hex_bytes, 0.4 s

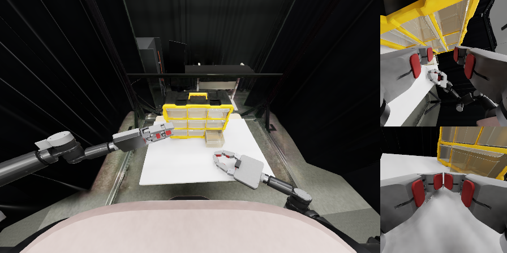R 156 640 316, -78 25 57, 56 -13 82, 8. L -101 456 380, 90 8 44, 20 -95 -24, 61. Base. Camera 672, 0 75 66, 100 0 0

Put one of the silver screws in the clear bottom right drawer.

7E87E577D893741736ED98008008008008008006E2800800800
